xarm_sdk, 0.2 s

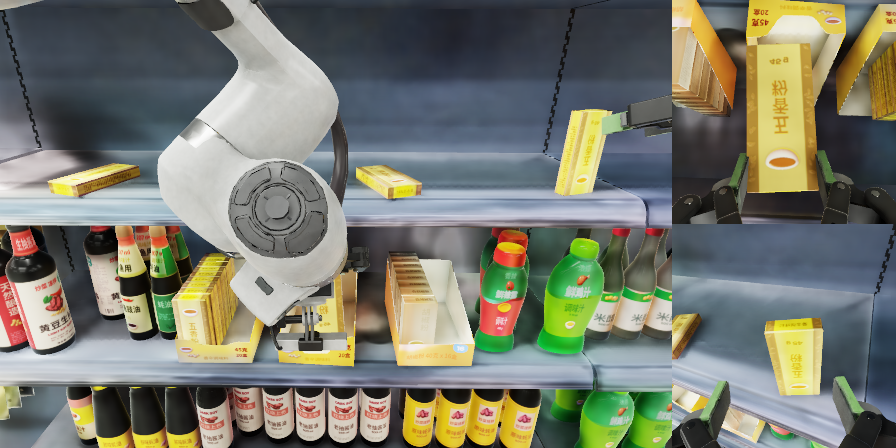R 498 -369 436, 84 42 -36, 41 -91 -9, 86. L 466 54 230, 82 -4 -57, 1 100 -7, 56. Camera -74 27 520, 93 1 -37, 1 -100 0
right.set_servo_cartesian([498.2, -368.8, 435.5, -165.5, -68.3, 10.9])
right.set_gripper_position(850)
left.set_servo_cartesian([466.5, 54.3, 229.6, -173.1, 54.7, -174.7])
left.set_gripper_position(556)

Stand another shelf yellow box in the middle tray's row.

right.set_servo_cartesian([497.4, -376.1, 440.3, -173.6, -69.9, 16.4])
right.set_gripper_position(848)
left.set_servo_cartesian([471.9, 61.3, 212.4, -176.0, 56.7, -179.0])
left.set_gripper_position(424)
